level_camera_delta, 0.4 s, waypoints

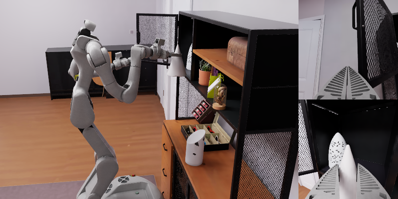R 193 410 2037, 77 18 61, 62 0 -79, 54. L -84 529 2549, 90 -27 33, 34 -1 -94, 0. Base. Camera 1039, 0 34 94, 100 0 0

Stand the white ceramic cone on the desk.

R492506484500497501459 L491500481500501500500 B500500501
